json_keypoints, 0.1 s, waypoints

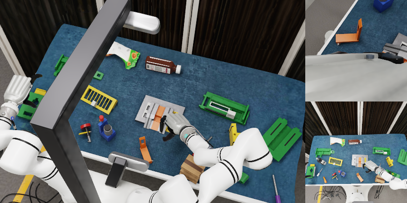R 346 -73 92, -39 53 -75, 85 52 -8, 23, tips -14 79 139, -25 119 137, -27 81 80, -45 84 77, -63 89 72. L 328 436 179, 47 -33 -82, 88 10 47, 103, tips 11 42 143, 22 165 138, 30 85 81, 49 88 78, 67 93 74. Camera -295 -242 1502, 47 16 -87, 31 -95 0
{"right": {"points": [392.6, -136.1, 181.9, 327.3, -83.8, 93.2, 363.7, -61.6, 89.8], "thumb": [-13.8, 78.6, 138.7], "index": [-25.5, 118.9, 137.5], "middle": [-27.2, 80.6, 80.3], "ring": [-45.2, 84.1, 76.9], "little": [-63.2, 88.6, 71.7]}, "left": {"points": [271.2, 476.0, 277.3, 382.0, 442.2, 208.3, 274.1, 430.1, 150.5], "thumb": [10.8, 41.7, 142.9], "index": [22.3, 165.1, 138.5], "middle": [30.4, 85.3, 81.1], "ring": [48.8, 88.4, 78.4], "little": [66.5, 93.2, 74.0]}}

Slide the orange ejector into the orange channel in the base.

{"right": {"points": [392.2, -101.6, 159.9, 318.1, -53.0, 76.2, 353.2, -28.3, 70.6]}}
